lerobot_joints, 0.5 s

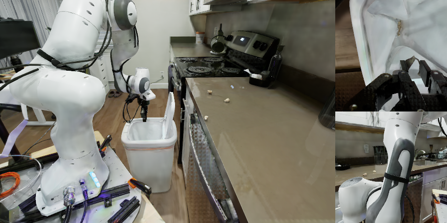R joints 35 40 2 -120 -2 159 81, 440 334 -231, -4 -1 -100, 67 74 -3, 24. Camera -27 -492 350, 55 68 -49, 78 -63 0
{"j1.pos": 34.5, "j2.pos": 40.2, "j3.pos": 2.2, "j4.pos": -120.3, "j5.pos": -2.3, "j6.pos": 158.9, "j7.pos": 81.4, "grip.pos": 28}

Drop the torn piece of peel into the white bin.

{"j1.pos": 36.5, "j2.pos": 48.1, "j3.pos": 1.2, "j4.pos": -112.7, "j5.pos": -4.2, "j6.pos": 161.1, "j7.pos": 80.1, "grip.pos": 0}
